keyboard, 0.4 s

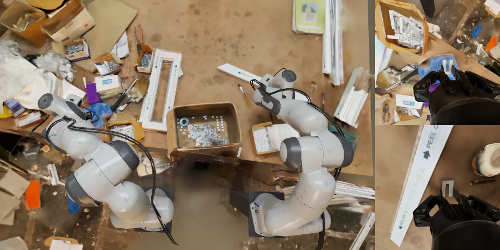R 464 1274 426, 0 100 0, 1 0 -100, 41. L -552 1158 257, 2 100 -3, -92 1 -38, 30. Camera 1285, 0 98 20, 100 0 0

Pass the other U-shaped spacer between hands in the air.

R> f1 s1 x41 L> d56 r5 s11 e4 x30
